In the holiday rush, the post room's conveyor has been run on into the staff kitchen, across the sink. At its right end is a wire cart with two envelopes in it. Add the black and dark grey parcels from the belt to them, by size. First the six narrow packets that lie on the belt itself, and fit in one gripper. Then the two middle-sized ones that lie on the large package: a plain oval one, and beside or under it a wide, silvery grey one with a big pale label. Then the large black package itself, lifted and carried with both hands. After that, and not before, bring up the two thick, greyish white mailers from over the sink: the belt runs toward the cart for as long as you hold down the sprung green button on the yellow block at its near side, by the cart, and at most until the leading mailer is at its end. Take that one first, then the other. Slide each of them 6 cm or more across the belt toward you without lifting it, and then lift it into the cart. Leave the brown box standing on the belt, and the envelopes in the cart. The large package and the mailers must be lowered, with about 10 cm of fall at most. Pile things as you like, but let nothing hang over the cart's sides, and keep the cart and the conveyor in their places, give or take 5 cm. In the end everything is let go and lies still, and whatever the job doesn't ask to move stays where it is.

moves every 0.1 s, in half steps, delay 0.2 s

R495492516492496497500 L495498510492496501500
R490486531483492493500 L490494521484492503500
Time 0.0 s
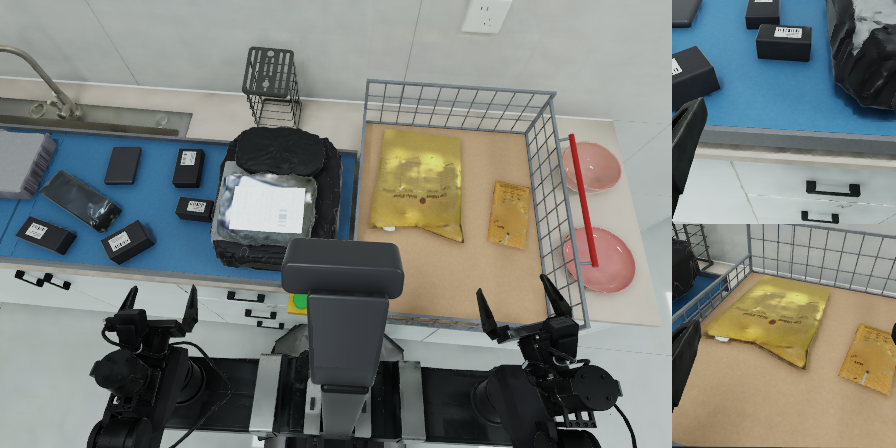C566 R576667297479503598598497521106 L419686300499519598600499501106

R485474561471486488500 L479494544468486506500
R480468584463480485500 L472488560460480507500
R478460608459470485500 L470488582452484506500
R496478575473484492500 L471492562468490502500
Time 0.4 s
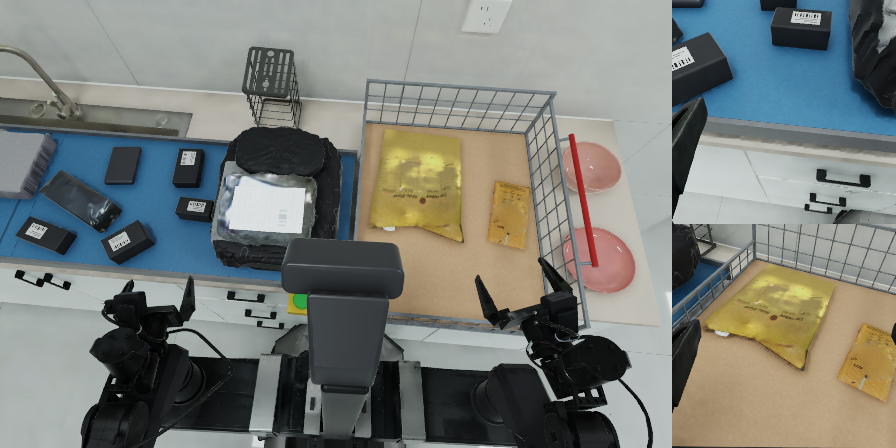C566 R574663304472516595595493529106 L416686305491534593600502508106

R500478584473486492500 L443490574466480503500
R487474597469470490500 L431494596460484501500
R486458629469460494500 L433494623458498497500
R493470623474464498500 L421504620462498495500
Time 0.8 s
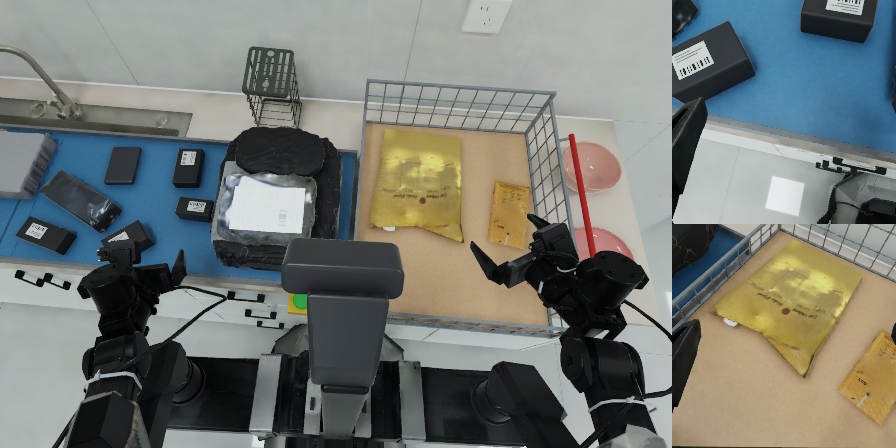C566 R571656320460537584589492546106 L409685319483558580599506516106

R499476614480470500500 L419510618467500492500
R500486584486478501500 L417512617473502492500
R501492560492486503500 L417514617475504492500
R500500528494494502500 L415512617481506493500
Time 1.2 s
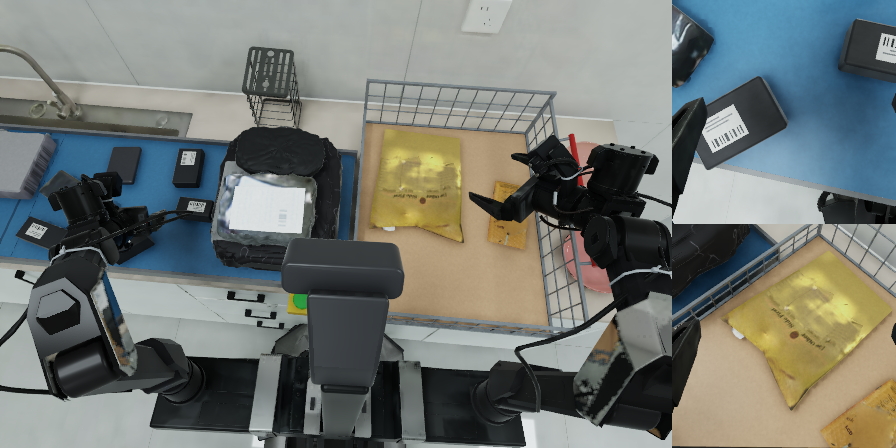C566 R569649342442549565574498567106 L395687342487578562599506513106

R499500510 L415510619488508495500
L415514617492508497500
L415516617496508496500
L424528602498506498500
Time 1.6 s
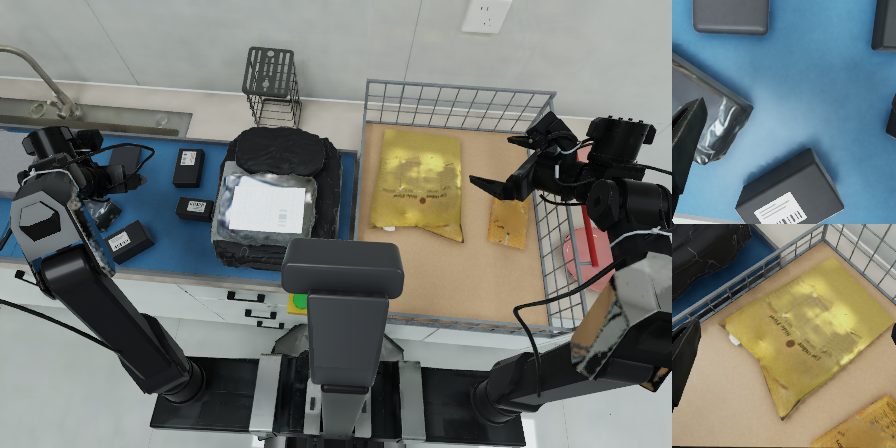C566 R569649348439550562571500570106 L379691364495586551600502508106

L431536592502506500500
L455536564502506500500
L471532540
L489512519
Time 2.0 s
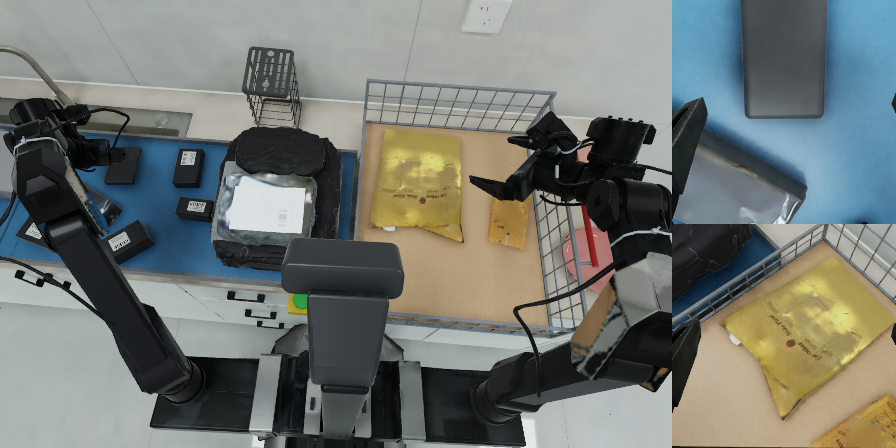C566 R569649347439550561571500570106 L366698382499587549600499503106

L497496510
L500488506
L500490504
L500490504
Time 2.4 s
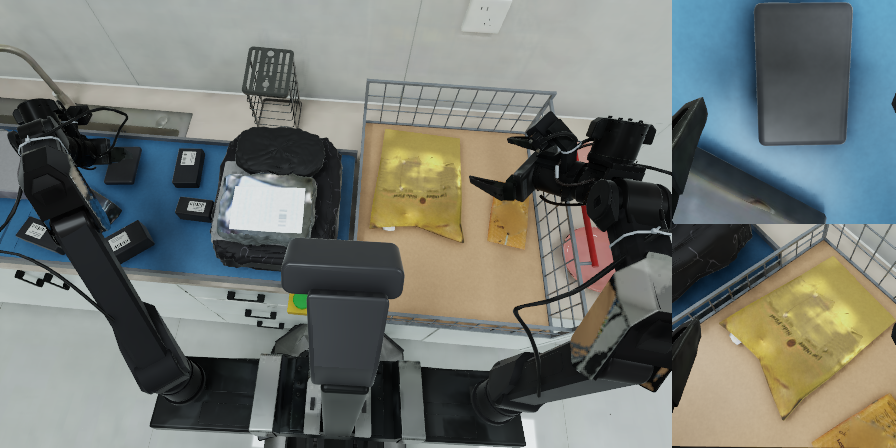C566 R569649347439550561571500570106 L363702385500587549600499503106

L502492502
L502494502
L502496502
hold
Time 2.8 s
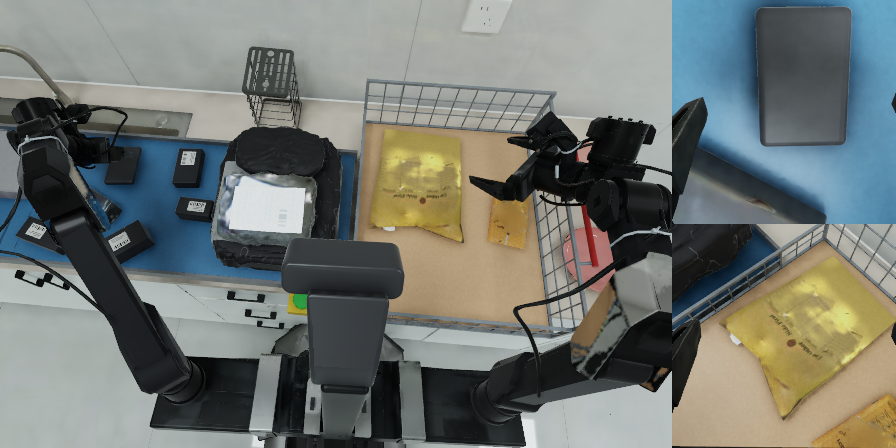C566 R569649347439550561571500570106 L363701386499587549600499503106

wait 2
L505518508
L509538515
L512564521500502498500
L510584523
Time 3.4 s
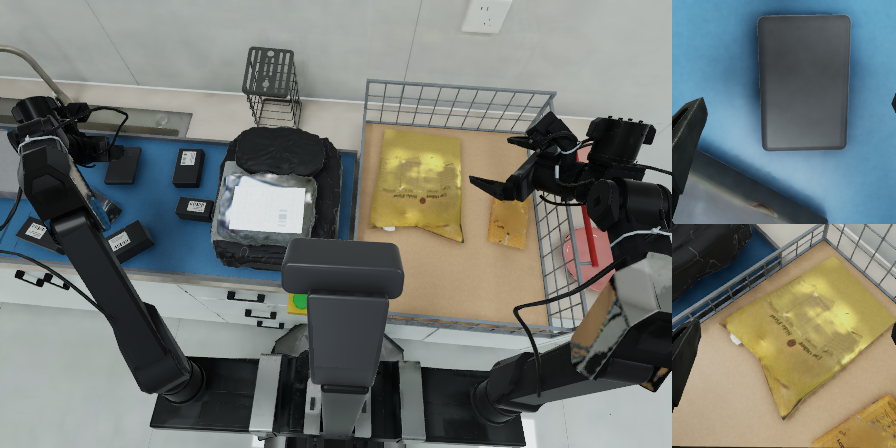C566 R569649347439550561571501570106 L363701387499586551600500502106

L505578518
L505560512
L500530506498500500460
L500510502498500500460
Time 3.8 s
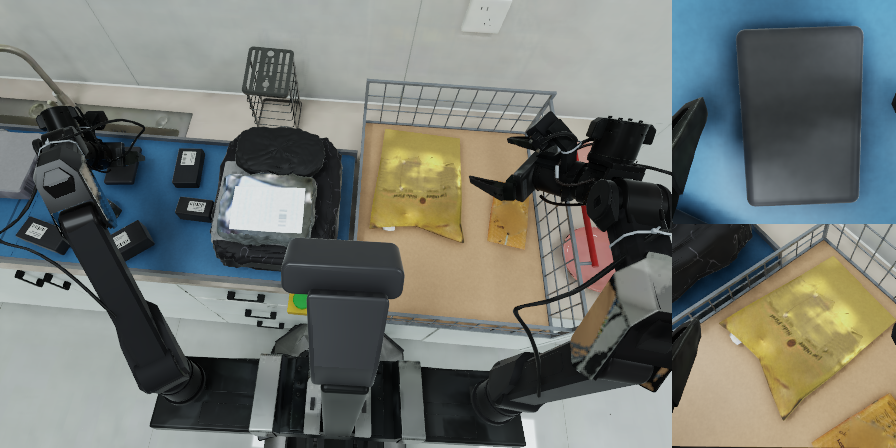C566 R569649347439550561571501570106 L365714392500586551600500501106

L500504500498500500460
L500504500500500500460
L500502502500500500460
L500502502500500500460
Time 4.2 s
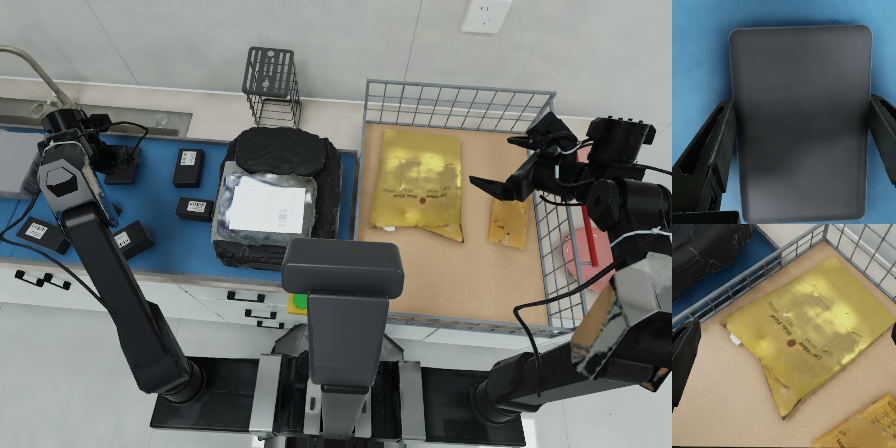C566 R569649347439550561571501570106 L365716392500586550600499501069

L500502500500500500460
L500502500500500500460
hold
hold
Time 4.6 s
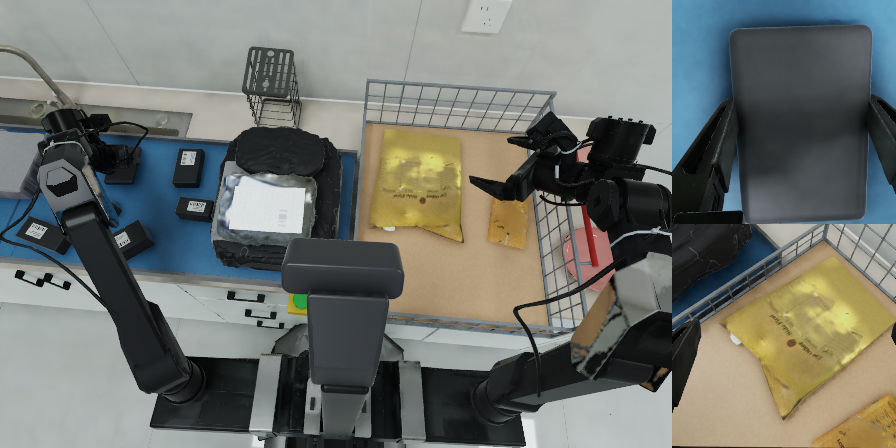C566 R569649347439550561571501570106 L365716392500586550600499501068

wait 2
L506478500
L512454499498502500490
L540424497498510500490
L560394501502518500490
L592388497504524500490
L608392496504528498490
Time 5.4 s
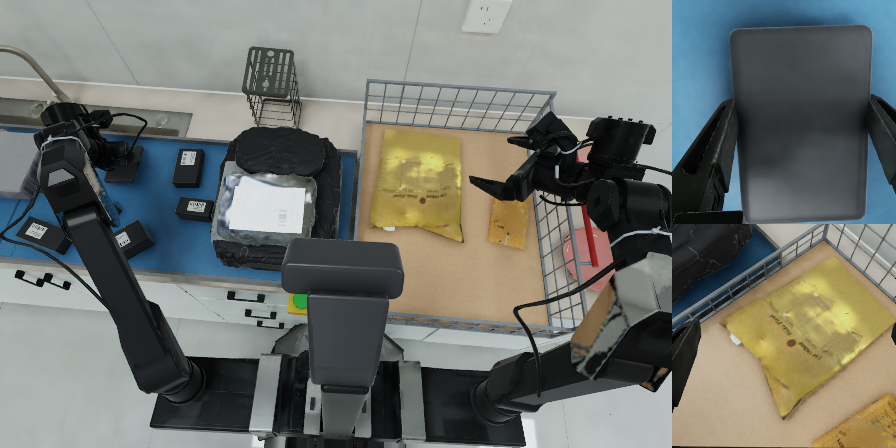C566 R569649347439550561571501570106 L370710390504589546600497497068

L621406485502532496490
L623416483504532494490
L625420476506532494490
L624422474507534491490
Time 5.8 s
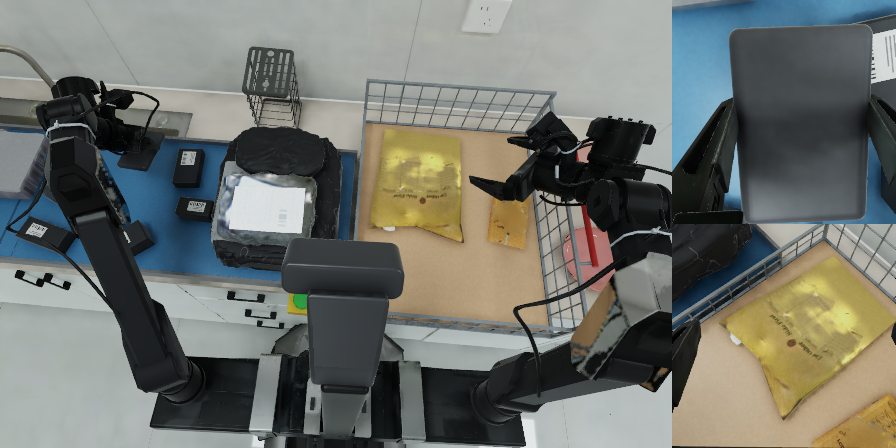C566 R569649347439550561571501570106 L391693388515589543597495478068

L626426468507534489490
L626432466507534489490
L628432464511536489490
L629434462511536487490
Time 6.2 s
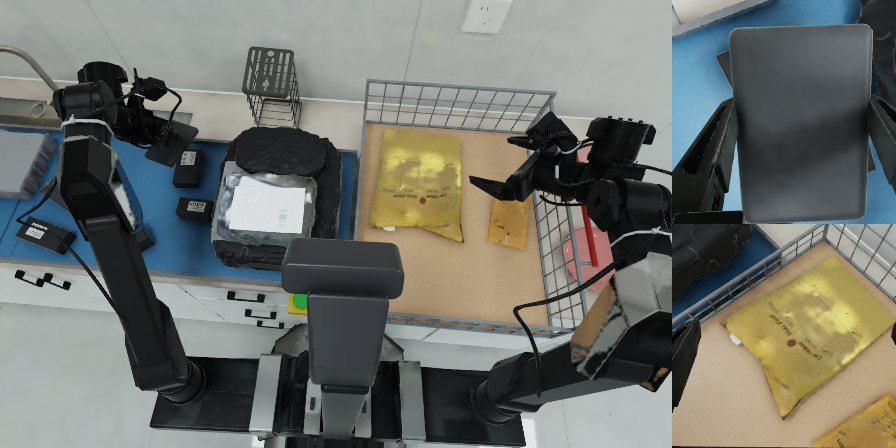C566 R569649347439550561571501570106 L415680383530586540589489457068

L629440458511534487490
L629448456509534487490
L631452454509536487490
L633458456511536489490
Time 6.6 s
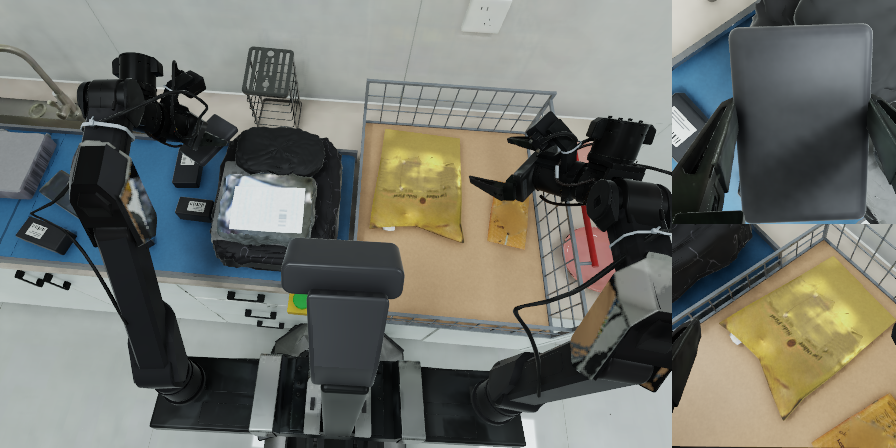C566 R569649347439550561571501570106 L441669376546581537575486436068

L635464458511534491490
L635466456513532491490
L635478456512530493490
L635482456512528495490
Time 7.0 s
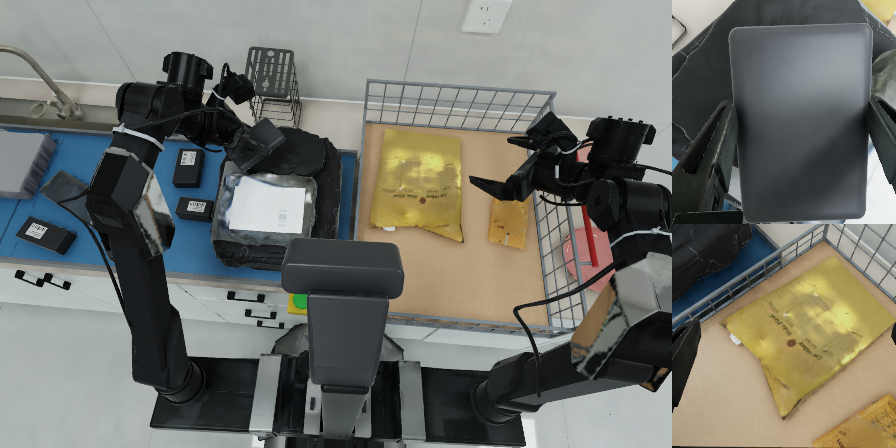C566 R569649347439550561571501570106 L467663368559575529557486419068

L637492453512526497490
L635498454512526497490
L632506446510524497490
L630512446510522497490
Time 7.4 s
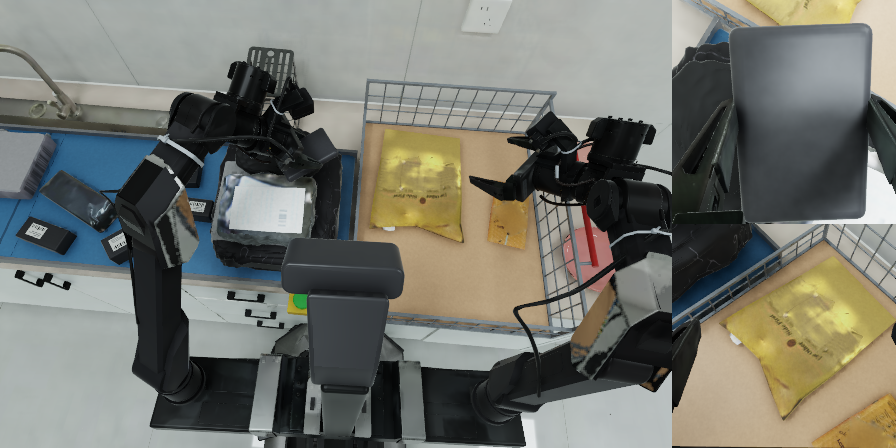C566 R569649347439550561571501570106 L493662359565573523541492409068

L626522438510524501490
L619536435510524503490
L605556434508524505490
L593576433505526510490
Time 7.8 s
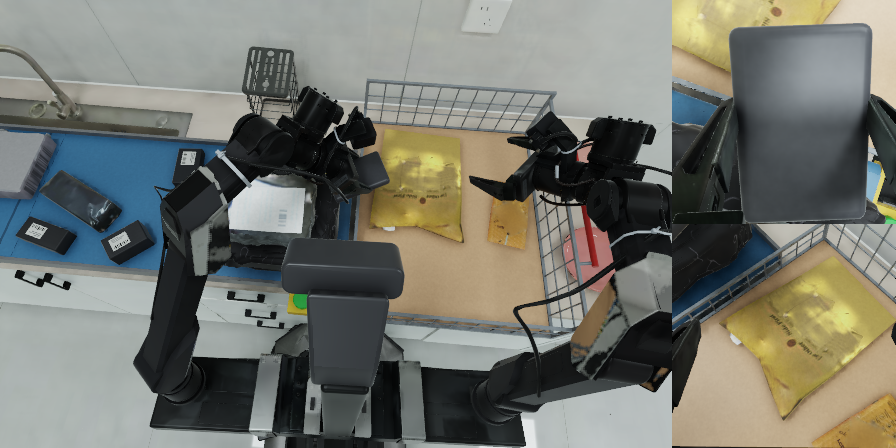C566 R569649347439550561571501570106 L518667348567573517527498404068

L563602437501526518490
L542620445500526520490
L511634457496524522490
L494636468496522520490
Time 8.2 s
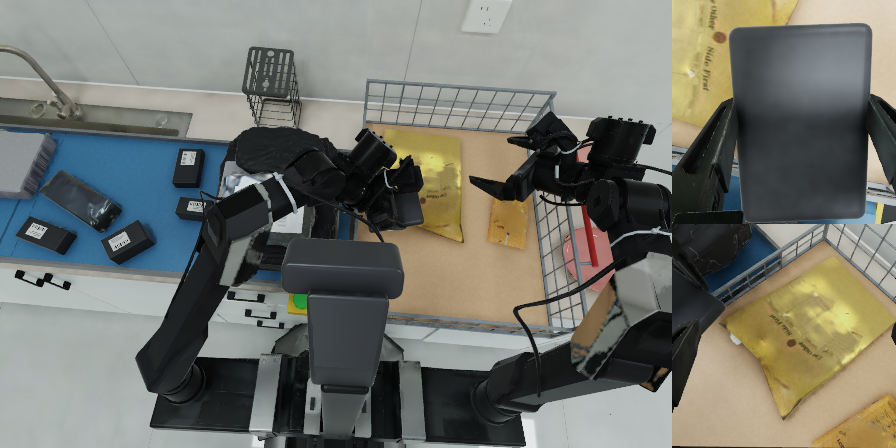C566 R569649347439550561571501570106 L534683336563577509510503401068

L484622479495516516490
L481610485495510512490
L482584495497506508490
L486564499496504504490
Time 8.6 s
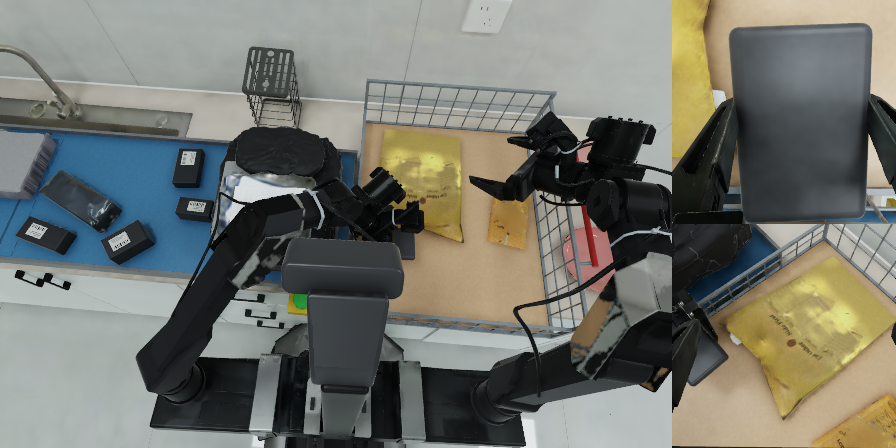C566 R569649347439550561571501570106 L534709329552585498495501400068

L494544500
L496536502
L498518504500500498514
L498506504500500500509
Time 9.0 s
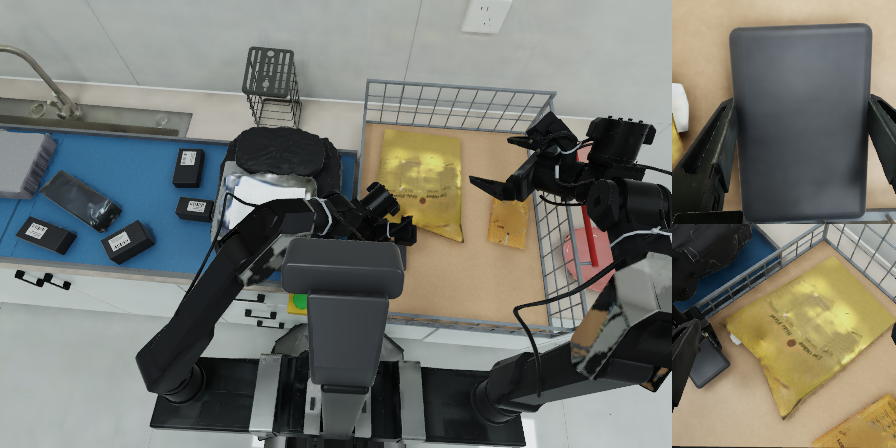C566 R569649347439550561571501570106 L532723328550587496492500400068

L498498504500500500506
L496500504
L496500504
L498500504
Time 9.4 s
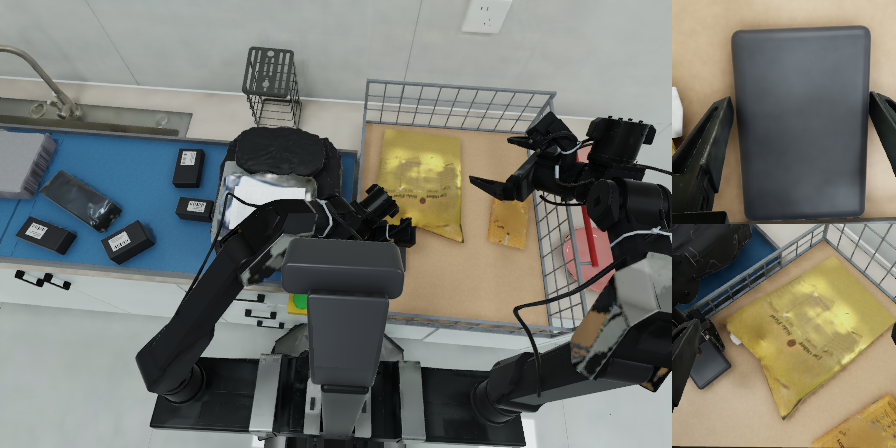C566 R569649347439550561571501570106 L532723328550587495492500400076

hold
hold
hold
hold
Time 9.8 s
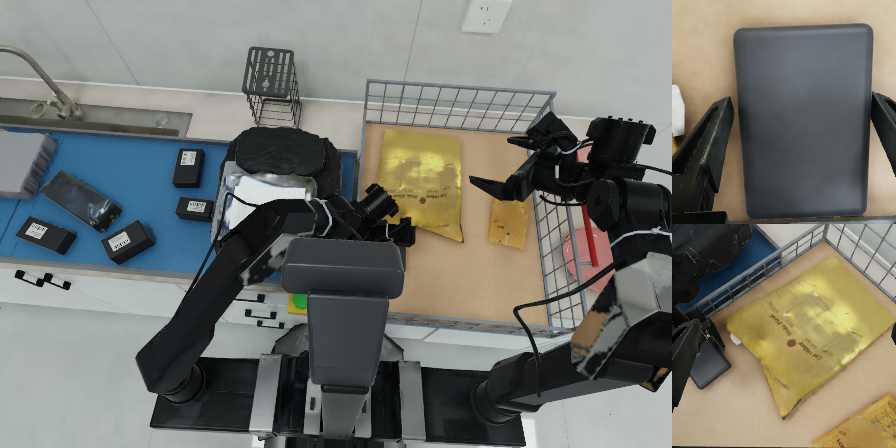C566 R569649347439550561571501570106 L532723329550587496492500400076

L494476502
L488452503
L479412512506494496500
L473380520510488493500
L458364531514482493517
L449364538515476491517
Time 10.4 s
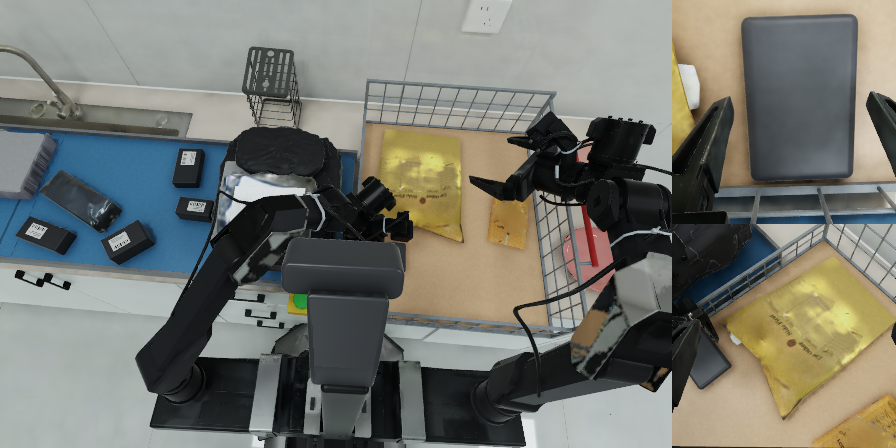C566 R569649347439550561571501570106 L529714330549587497493500400076

L435372545515470489510
L427376548515466489500
L414388551513462487500
L406400551511462487500
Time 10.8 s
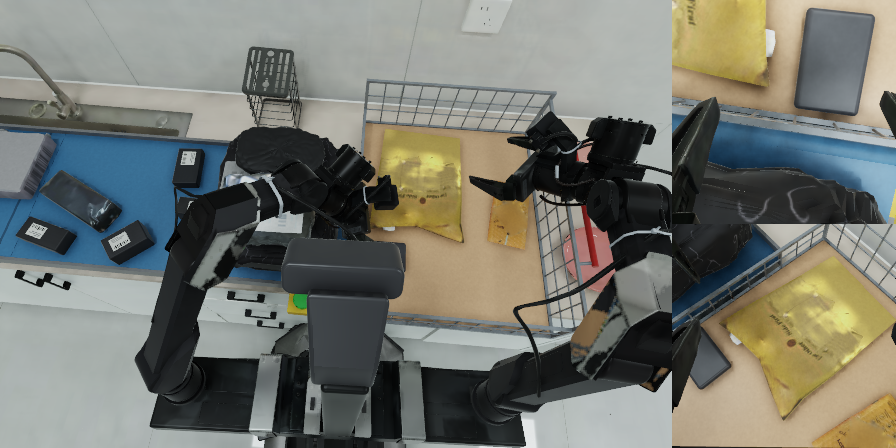C566 R569649347439550561571501570106 L518688338553583515512510401092

L392416554509458485500
L386428555505456486500
L378450555501454486500
L374462558499454486500
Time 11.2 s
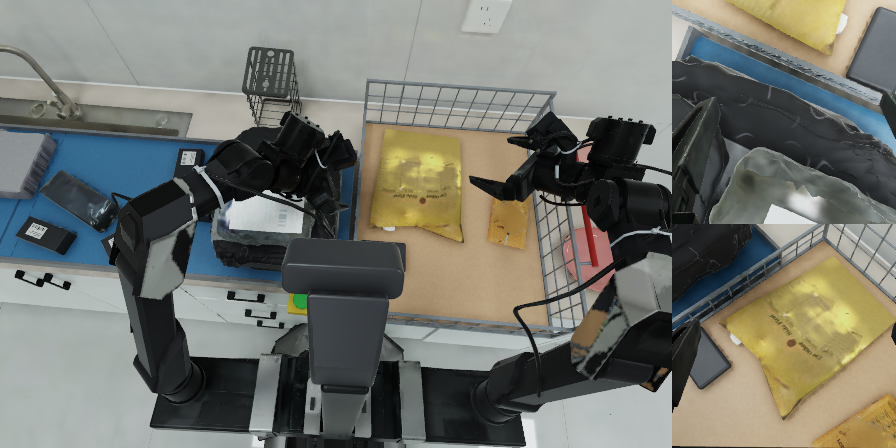C566 R569649347439550561571501570106 L499670349554577535540514409092

L368484554497454488500
L366494554495452490500
L363514549492452495500
L365524548492452497500
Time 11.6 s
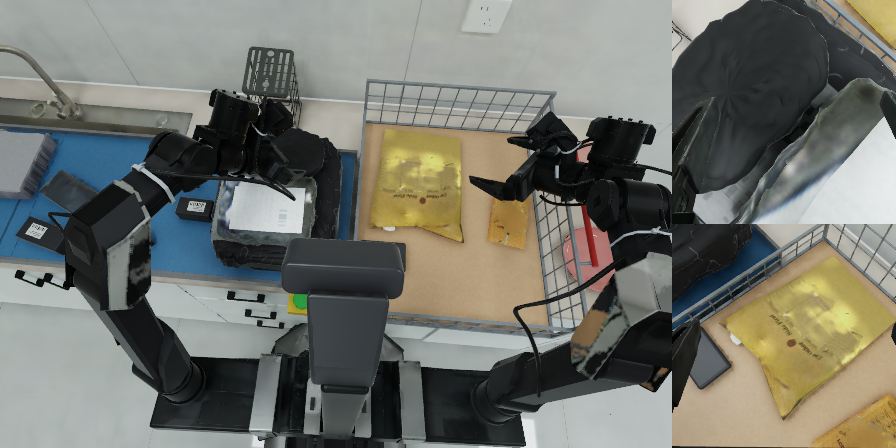C566 R569649347439550561571501570106 L474663361546573551568508427092

L365538542490452499500
L367546538488454499500
L372560532486456499500
L374570532484458501500
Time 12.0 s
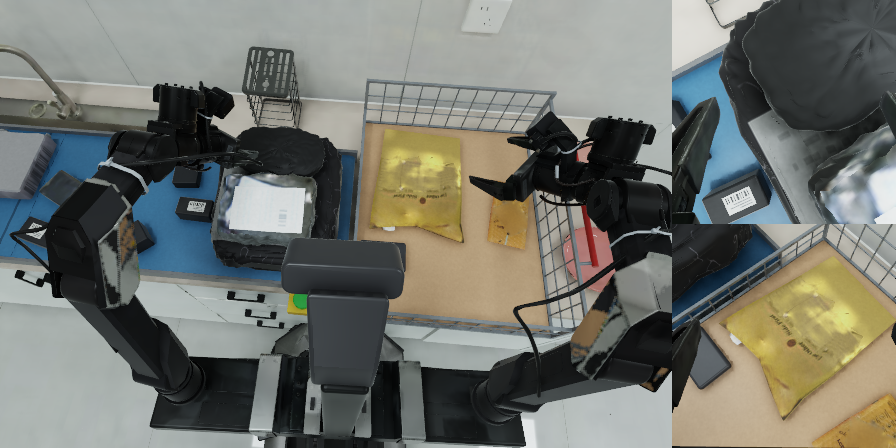C566 R569649347439550561571501570106 L448668371529575560588503453092

L380582525480460502500
L384588525480462502500
L403594521482468501500
L419596520484474501500
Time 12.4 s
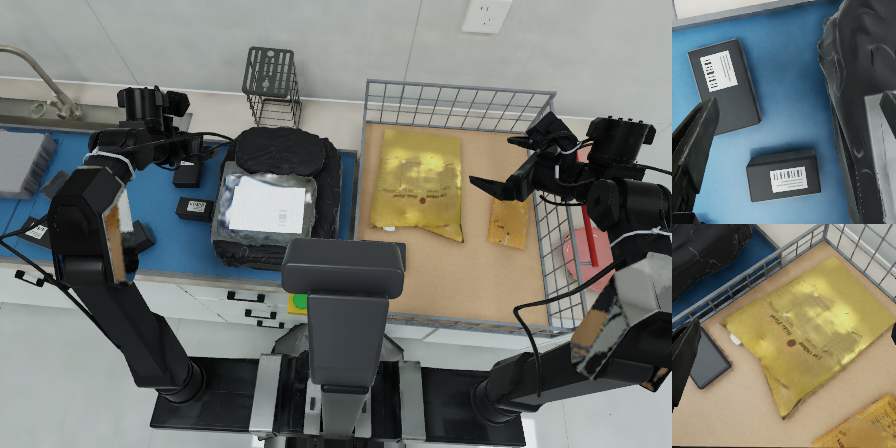C566 R569649347439550561571501570106 L423680377512581558598500479092

L449576514488484501500
L467554509492490501500
L486526503
L496506500
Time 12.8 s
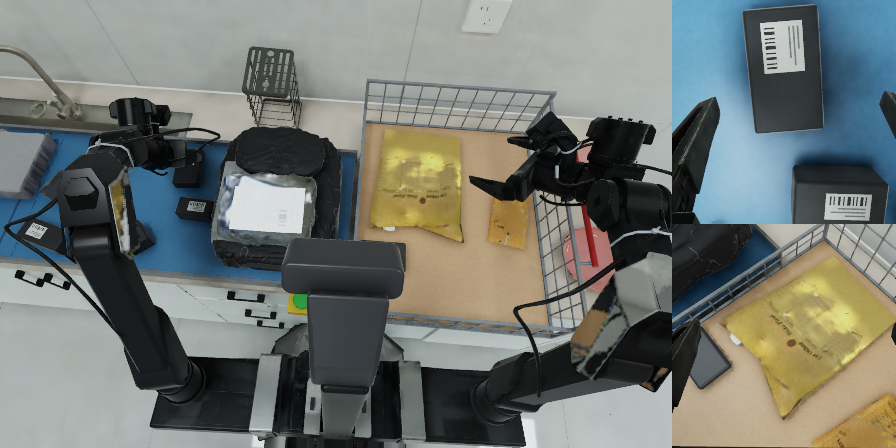C566 R569649347439550561571501570106 L409697381503586551600500495092

hold
hold
L502514504
L501526508
L501548514498496500500
